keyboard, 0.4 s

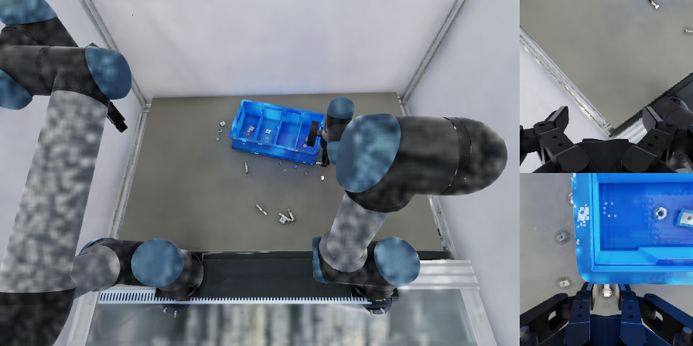R 215 930 562, 0 100 -1, 27 1 96, 25. L -396 552 465, 2 100 1, 77 -1 -64, 85. Camera 967, -3 88 48, 100 4 0

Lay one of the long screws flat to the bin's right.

R> d1 f12
